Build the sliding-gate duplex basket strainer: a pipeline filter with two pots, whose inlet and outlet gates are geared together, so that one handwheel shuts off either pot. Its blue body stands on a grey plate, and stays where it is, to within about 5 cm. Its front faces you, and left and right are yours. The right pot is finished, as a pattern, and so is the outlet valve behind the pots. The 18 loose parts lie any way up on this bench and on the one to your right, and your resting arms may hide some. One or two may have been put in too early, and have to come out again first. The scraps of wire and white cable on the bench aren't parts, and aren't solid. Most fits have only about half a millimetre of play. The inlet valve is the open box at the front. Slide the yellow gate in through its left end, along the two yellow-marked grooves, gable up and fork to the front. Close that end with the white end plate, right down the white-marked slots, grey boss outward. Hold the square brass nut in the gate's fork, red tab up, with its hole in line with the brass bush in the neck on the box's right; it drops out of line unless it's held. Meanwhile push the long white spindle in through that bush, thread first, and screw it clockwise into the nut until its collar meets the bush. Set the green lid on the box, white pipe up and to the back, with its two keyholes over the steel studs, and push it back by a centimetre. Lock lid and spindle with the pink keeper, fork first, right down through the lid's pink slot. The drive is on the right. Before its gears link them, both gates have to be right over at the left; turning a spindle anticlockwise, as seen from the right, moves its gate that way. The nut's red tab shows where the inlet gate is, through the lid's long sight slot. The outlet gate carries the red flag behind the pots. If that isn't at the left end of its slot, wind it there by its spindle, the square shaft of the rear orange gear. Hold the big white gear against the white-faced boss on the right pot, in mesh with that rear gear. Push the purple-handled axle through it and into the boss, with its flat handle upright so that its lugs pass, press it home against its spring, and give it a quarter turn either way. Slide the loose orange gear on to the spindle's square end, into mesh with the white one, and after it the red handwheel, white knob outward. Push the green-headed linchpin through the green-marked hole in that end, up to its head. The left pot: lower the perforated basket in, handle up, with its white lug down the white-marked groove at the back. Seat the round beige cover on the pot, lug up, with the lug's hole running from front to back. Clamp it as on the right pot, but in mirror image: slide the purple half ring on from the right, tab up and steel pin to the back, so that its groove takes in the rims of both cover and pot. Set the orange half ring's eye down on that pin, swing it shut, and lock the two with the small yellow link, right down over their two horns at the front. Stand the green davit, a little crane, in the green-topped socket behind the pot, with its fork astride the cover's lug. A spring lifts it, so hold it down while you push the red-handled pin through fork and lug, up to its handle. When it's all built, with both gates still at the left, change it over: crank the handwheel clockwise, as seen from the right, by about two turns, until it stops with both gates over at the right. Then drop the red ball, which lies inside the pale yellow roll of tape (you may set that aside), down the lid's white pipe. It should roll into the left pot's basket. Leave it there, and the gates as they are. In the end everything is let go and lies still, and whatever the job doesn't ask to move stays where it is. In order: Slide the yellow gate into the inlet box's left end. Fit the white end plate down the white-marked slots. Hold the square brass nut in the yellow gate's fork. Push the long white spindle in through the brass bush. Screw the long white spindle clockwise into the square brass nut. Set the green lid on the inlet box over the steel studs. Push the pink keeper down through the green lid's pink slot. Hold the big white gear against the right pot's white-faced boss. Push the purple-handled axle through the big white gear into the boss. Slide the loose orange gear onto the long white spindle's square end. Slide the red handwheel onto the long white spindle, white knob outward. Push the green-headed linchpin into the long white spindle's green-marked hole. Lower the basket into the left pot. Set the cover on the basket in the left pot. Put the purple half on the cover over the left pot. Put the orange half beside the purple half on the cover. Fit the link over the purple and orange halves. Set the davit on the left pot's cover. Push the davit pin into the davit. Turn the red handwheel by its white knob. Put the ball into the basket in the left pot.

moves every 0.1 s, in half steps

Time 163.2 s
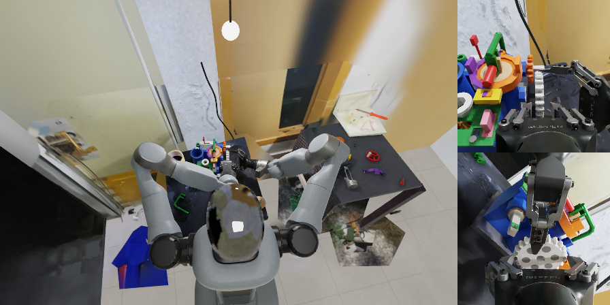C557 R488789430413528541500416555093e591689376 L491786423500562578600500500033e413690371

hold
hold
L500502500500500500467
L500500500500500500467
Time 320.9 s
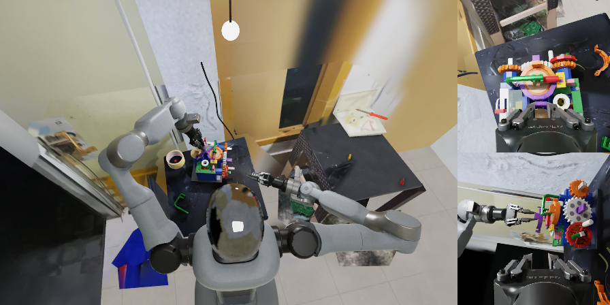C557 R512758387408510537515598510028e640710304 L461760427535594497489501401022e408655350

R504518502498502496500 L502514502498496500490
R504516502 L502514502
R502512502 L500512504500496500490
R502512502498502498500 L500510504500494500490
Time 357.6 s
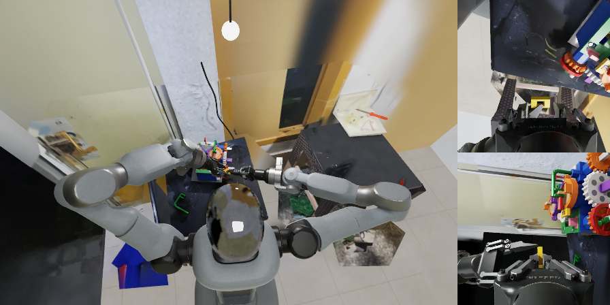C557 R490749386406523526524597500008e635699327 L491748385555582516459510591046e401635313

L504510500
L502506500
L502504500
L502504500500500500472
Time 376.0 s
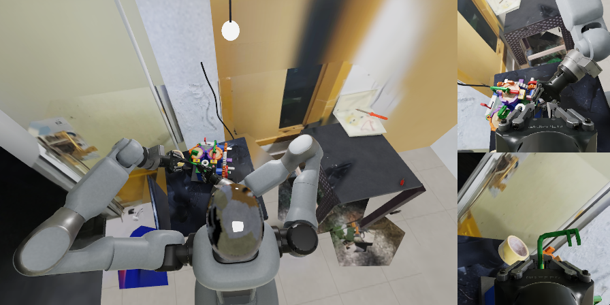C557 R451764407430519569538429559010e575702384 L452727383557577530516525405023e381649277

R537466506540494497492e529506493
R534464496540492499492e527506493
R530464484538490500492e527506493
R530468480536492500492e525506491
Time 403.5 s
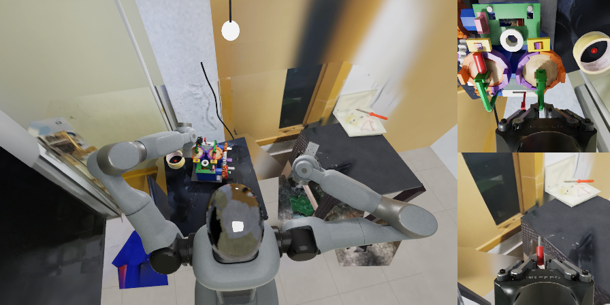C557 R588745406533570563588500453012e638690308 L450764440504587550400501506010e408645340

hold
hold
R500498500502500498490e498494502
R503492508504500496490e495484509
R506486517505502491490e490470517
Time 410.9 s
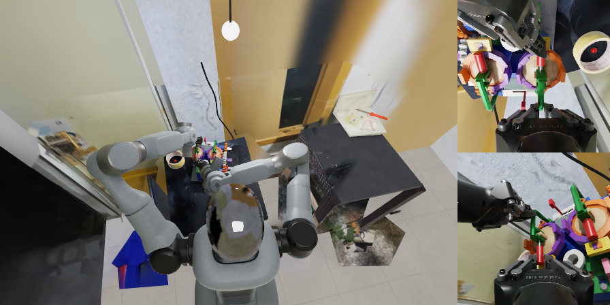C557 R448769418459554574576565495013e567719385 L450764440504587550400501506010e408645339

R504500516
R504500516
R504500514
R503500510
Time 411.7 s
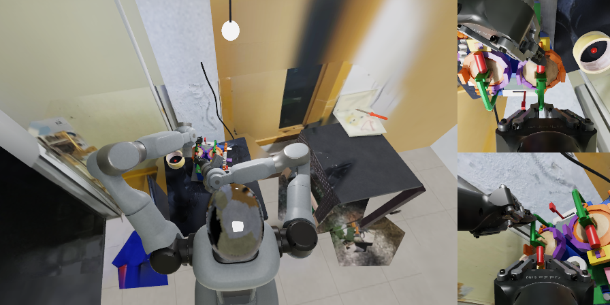C557 R448769422459554574576565495013e568719385 L450764440504587550400501506010e408645339

R503500508
R503500506
R505500506
R505500506
R503500506
R503500506
R505500506
R505500506
R503500506
R503500506
R505500506
R505500506
R503500506
R503500506
R505500506
R505500506
R503500506
R503500506
R505500506
R505500506
R503500506
R503500506
R505500506
R505500506
R503500506
R503500506 L500500500500500500514
R505500506 L500500500500500500511
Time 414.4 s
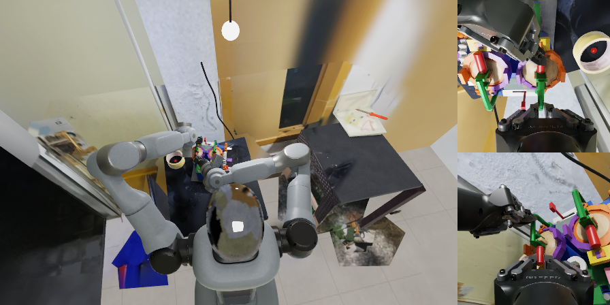C557 R448769422459554574576565495013e568719385 L450764440504587550400501506011e408645339

R505500506 L500500500500500500508
R503500506
R503500506
R505500506
R505500506
R503500506
R500500504
R501500506
R501500506
R503500506
R503502506
R503502506
R503500506
R503500506
R503502506
R503502506
R503500506
R503500506500500500514
R503502506500500500512
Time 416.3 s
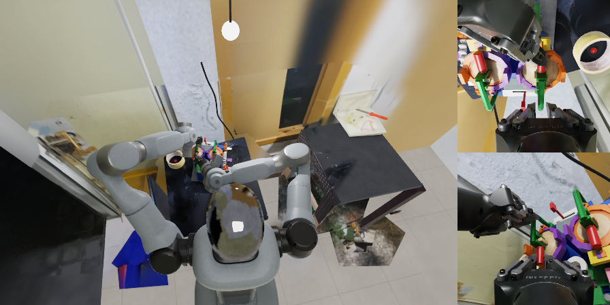C557 R448769422459554574576565495014e568719385 L450764440504587550400501506019e408645339

R503500506500502500509
hold
hold
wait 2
R505494491 L499488492
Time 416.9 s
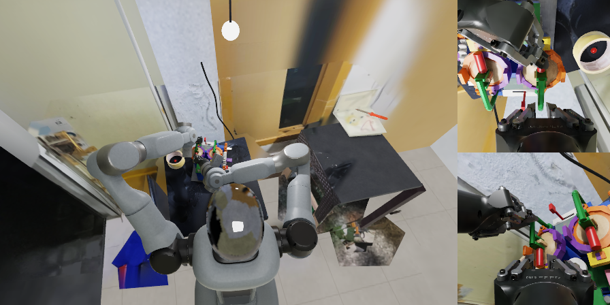C557 R448769422459554574576565495023e568719385 L450764440504587550400501506019e408645339

R510488483 L498476484
R523462453 L499458476
R538440431 L498448468
R535452452508482503506 L488470479498494500510
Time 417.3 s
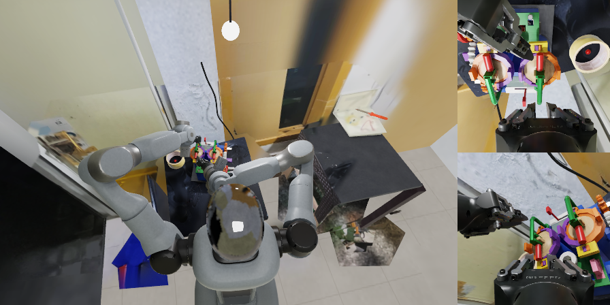C557 R454761413458553574576565497024e573714384 L449756435503587550400501505021e406641332

R534478484513468505506 L477500493496486498510
R554504500510470503500 L468516498494482499507
R558504499509468505500 L466516502492482499500
R564506499508468503500e634474424 L462520502492482499500
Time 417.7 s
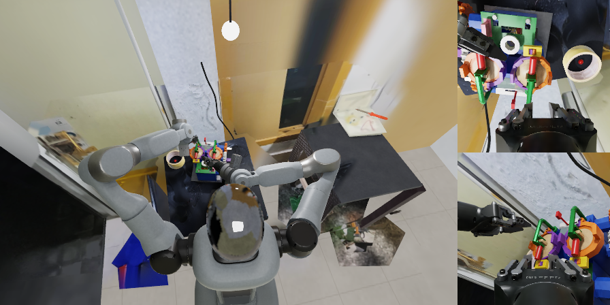C557 R462759413438544565571567522028e598716374 L443758434499589545400502493029e406641333

R573506506510470503500e623456417 L456526503494482499500
R573504506512470503500 L454532501494484499500
R580510509510472503500 L454532501494484499500
R580514509510470503500e578474410 L456534501494482499500
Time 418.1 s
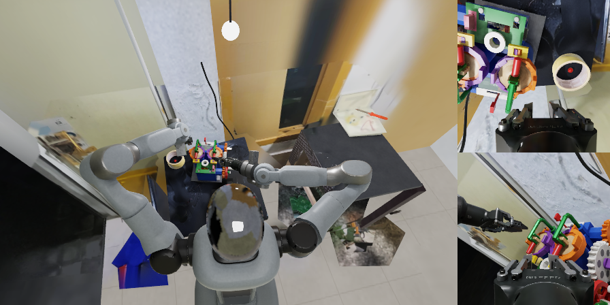C557 R475759412422537551560566545028e619710356 L434764434495591541402503481029e405644335

R580518515510472503500e560470423 L456536501494484499500
R580524515512472503500 L458538499494484499500
R578528513512472503500 L456538499494484499500
R574538516510472503500 L460540501492484499500
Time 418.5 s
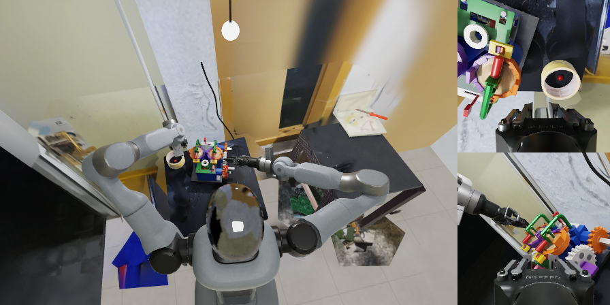C557 R489762412411530534545562565028e628707344 L426771434492593536405503470029e404647339

R570544514508470503500 L460542501494484499500
R566554515508472503500e491494513 L462544502494484501500
R560560515510472503500e482494532 L464546500494484499500
R548568511510470501500 L468544502494486499500
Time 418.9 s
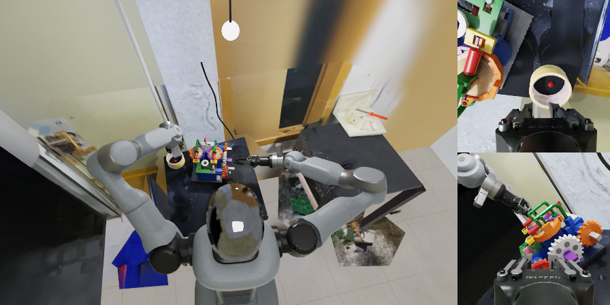C557 R500772413404525513525557578028e626708347 L419780434489595530409502459029e404651344

R540572512510472503500 L468544500494484499500
R525554509506484501500 L478528501496490500500
R515552506504488500500e467502542 L486524502496492500500
R506546499506484501500e458500551 L492524501496492500500
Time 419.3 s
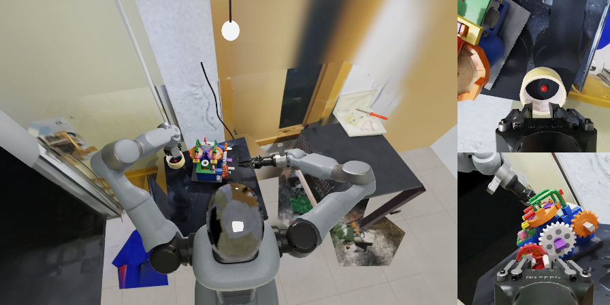C557 R504782414402522501513552584028e620710355 L415787434487596526412501452029e404655348

R508552501504484500500 L492526501498492500500
R508542503502488500500 L494518503498494500500
R506532501502492500500 L496514500498496500500
R504516500e480490520 L498514500498494498500
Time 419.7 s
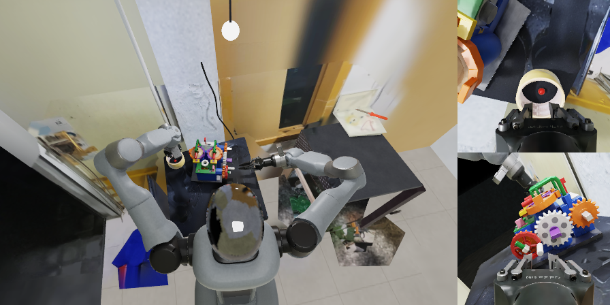C557 R505788414403522494506550586028e614712362 L414790434486596524415501448029e404658350

R502506500e484480516 L498518500498494498500
R502504498 L496516502498496500500
L496512500498496500500
L498510502
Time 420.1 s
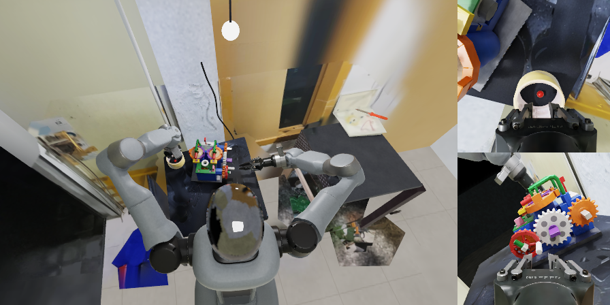C557 R505789414403522494506550586028e612710364 L413793434486596522416500445029e405659352

Re491484509 L498512500498496500500
Re487480512 L498512500
L498510502500496500500
L500506502
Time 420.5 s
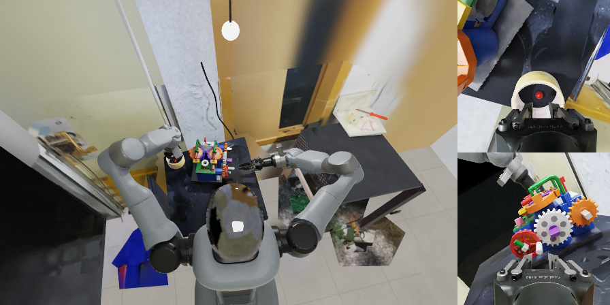C557 R505789414403522493506550586028e611708365 L413795434485597521418500443029e405661353

L502504500
hold
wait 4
R482504498
R467508496
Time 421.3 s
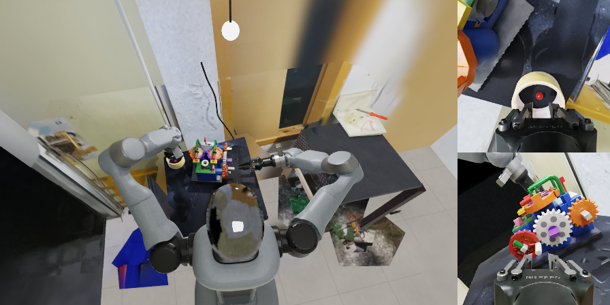C557 R503789415403522494506550586028e610708366 L413795434485597521418500443029e405661353

R469508492
R475508493
R479506496e480492516
R479504494e476488519
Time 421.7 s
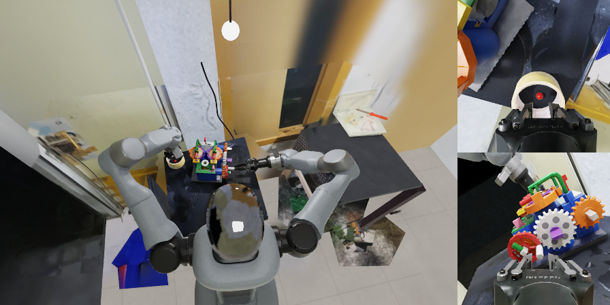C557 R498790414403521494505550586028e607708368 L413795434485597521418500443029e405661353

R483508494
R488506497
R492504499
R492504497
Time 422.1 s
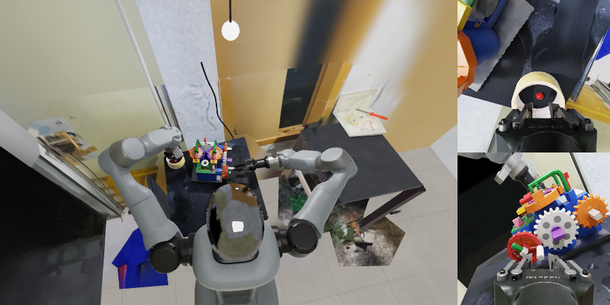C557 R496791413403522493505550586028e605707370 L413795434485597521418500443029e405661353

R488504497
R488504497e483492512
R492502497e481490512
R495504494
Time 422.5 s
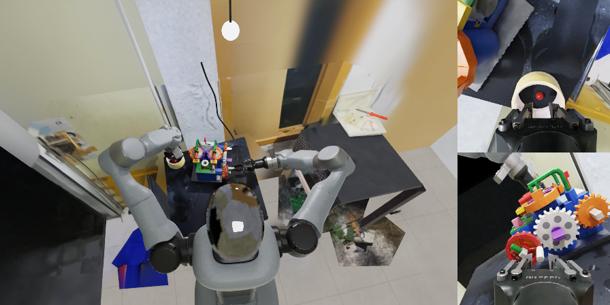C557 R495792413403522494506550586028e602706372 L413795434485597521418500443029e405661353

R498502498500500500472
R498500498500500500472
R498502498498500500483
R498502498498500500489
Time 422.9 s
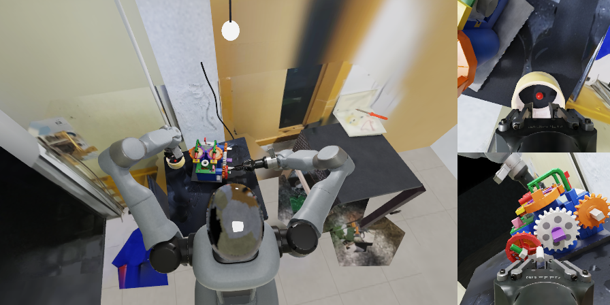C557 R494792413403522494505550586013e602706372 L413795434485597521418500443029e405661353

R500502498500500500489
R500502498500500500489
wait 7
R499512492
R498526484
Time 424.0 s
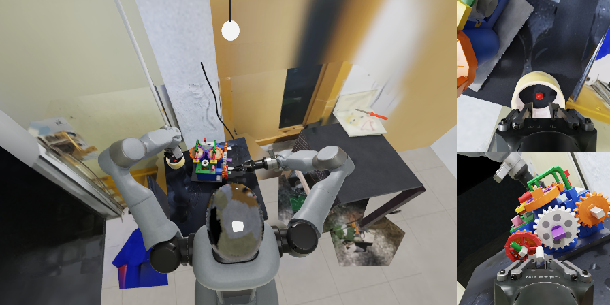C557 R494793413403521494506550586013e602707372 L413795434485597521418500443029e405661353

R499528474
R499524470
R498512468e496492502
R498508464e496484502
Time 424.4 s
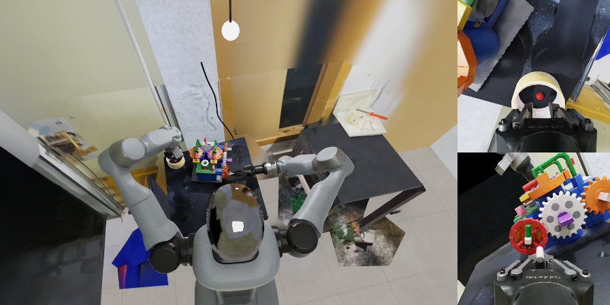C557 R494797407402521494506550586013e602708372 L413795434485597521418500443029e405661353

R498498462
R498492464
R498482468
R499476472
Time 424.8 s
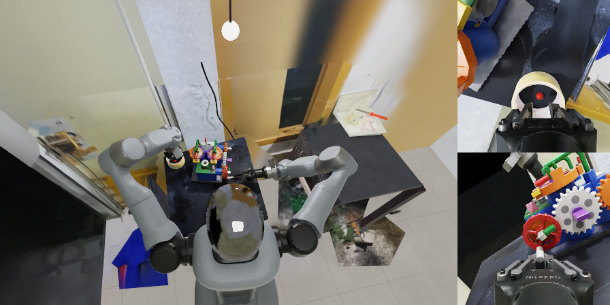C557 R493795400403522494506550586013e604704370 L413795434485597521418500443029e405661353

R499470478
R500466486
R500462496
R500462502
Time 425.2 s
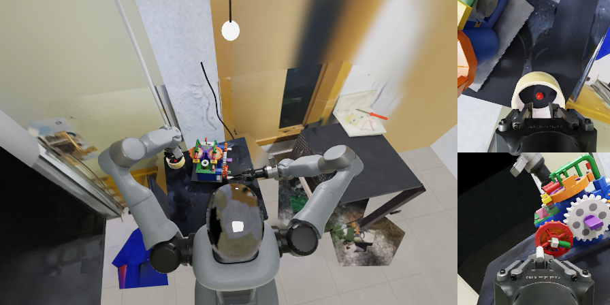C557 R493789398403522493505551586013e606699368 L413795434485597521418500443029e405661353

R501464512
R502466520
R501472530
R502476536
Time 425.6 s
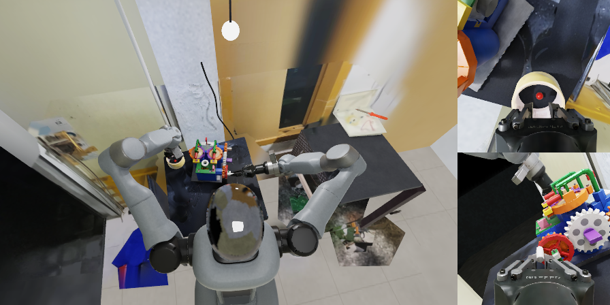C557 R493783401403521493505551586013e607696367 L413795434485597521418500443029e405661353

R503486540
R503494544
R503506544
R502514538
